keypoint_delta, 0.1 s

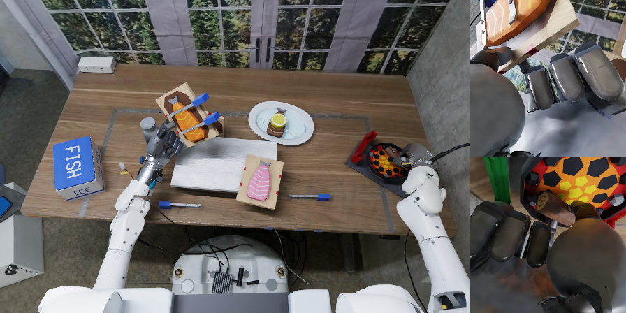R 572 910 527, -13 94 32, -91 1 -41, 23, tips -54 -144 235, -54 -178 235, -25 -143 134, -4 -144 128, 9 -151 122. L -169 731 543, 71 -69 15, 31 49 82, 8, tips -75 150 218, -74 165 218, -40 140 131, -21 144 128, -4 149 121. Camera 986, 1 86 50, 100 -1 0

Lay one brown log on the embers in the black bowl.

R501499500524500509478500490t494511502i496491502 L500500500497496493502504507t500500500i500500500r500500500l500500500
